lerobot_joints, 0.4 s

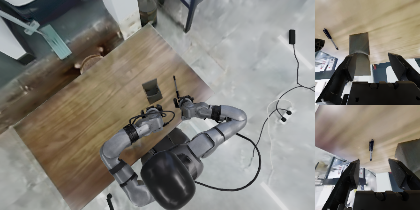R joints 12 -72 6 -43 -64 -12 69, 195 -252 83, 44 -24 -87, 48 87 0, 59. L joints -111 18 -95 -9 21 -1 -67, 248 -88 140, 41 -15 -90, 34 94 0, 67. Camera 140 -46 965, 12 -10 -99, -63 -77 0
{"right_j1.pos": 11.7, "right_j2.pos": -72.0, "right_j3.pos": 6.4, "right_j4.pos": -43.2, "right_j5.pos": -64.3, "right_j6.pos": -12.0, "right_j7.pos": 68.6, "right_grip.pos": 73, "left_j1.pos": -111.1, "left_j2.pos": 18.0, "left_j3.pos": -94.5, "left_j4.pos": -8.7, "left_j5.pos": 21.0, "left_j6.pos": -0.9, "left_j7.pos": -67.3, "left_grip.pos": 84}

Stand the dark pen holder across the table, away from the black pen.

{"right_j1.pos": 11.7, "right_j2.pos": -72.0, "right_j3.pos": 6.4, "right_j4.pos": -43.2, "right_j5.pos": -64.3, "right_j6.pos": -12.0, "right_j7.pos": 68.6, "right_grip.pos": 75, "left_j1.pos": -110.9, "left_j2.pos": 15.1, "left_j3.pos": -96.5, "left_j4.pos": -3.4, "left_j5.pos": 24.8, "left_j6.pos": 0.5, "left_j7.pos": -65.7, "left_grip.pos": 58}
